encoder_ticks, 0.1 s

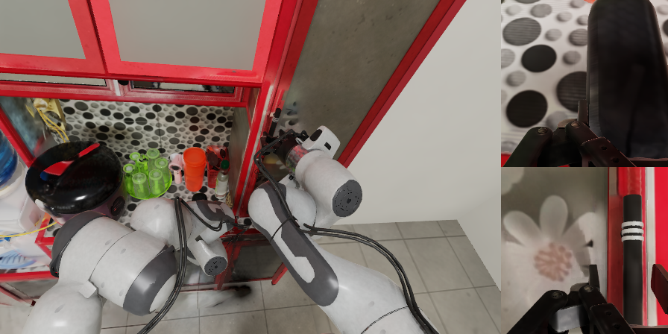R joints 13 -37 -11 -149 17 177 -27, 542 -245 530, 88 15 -44, -17 98 -2, 46. L joints -36 33 -1 -123 114 144 30, 541 -64 25, 76 8 -64, 9 -100 -1, 65. Camera -2 -12 1095, 59 -21 -78, -13 -98 17
2196,1625,1926,347,2239,4056,1737,46,1642,2418,2033,650,3347,3689,2390,65

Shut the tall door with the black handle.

2164,1642,1966,365,2244,4068,1774,46,1645,2412,2029,640,3349,3690,2388,24
